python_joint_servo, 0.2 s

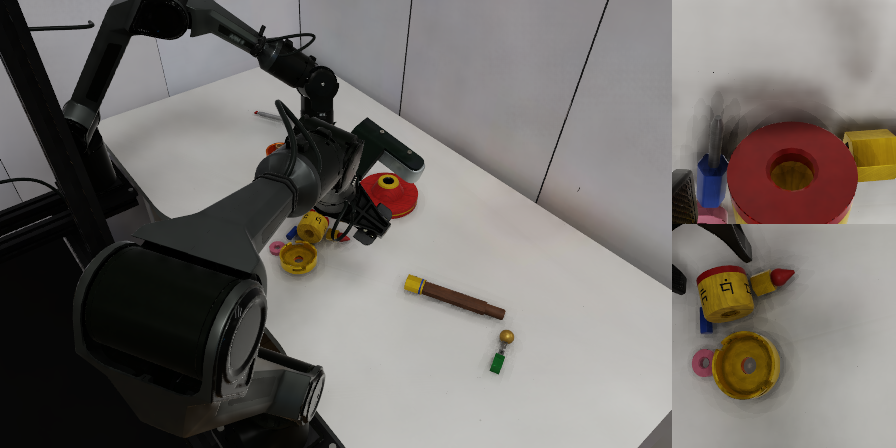R joints 30 59 -37 11 38 11, 209 -153 212, 41 42 -81, 28 -90 -32, 100. L joints -35 128 -86 -27 58 -52, 292 8 47, -25 -30 -92, 55 -82 11, 71. Camera -134 -582 702, 45 57 -69, 78 -62 0
right.servo_j([0.526, 1.035, -0.647, 0.184, 0.666, 0.191])
right.gripper.move(0.100)
left.servo_j([-0.612, 2.239, -1.509, -0.466, 1.020, -0.915])
left.gripper.move(0.071)

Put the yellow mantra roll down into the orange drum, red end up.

left.servo_j([-0.627, 2.259, -1.495, -0.471, 0.987, -0.896])
left.gripper.move(0.070)
